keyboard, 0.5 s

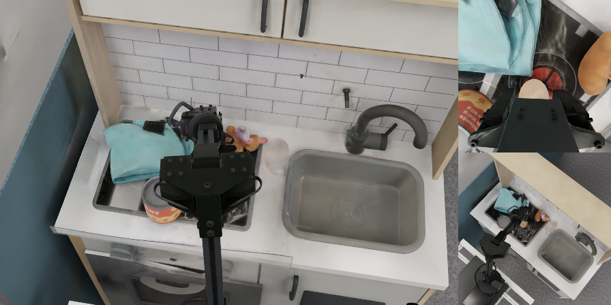R -37 860 521, -1 100 0, 93 1 36, 48. Camera 951, 0 84 55, 100 0 0

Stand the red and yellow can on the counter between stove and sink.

> a1 r32 s2
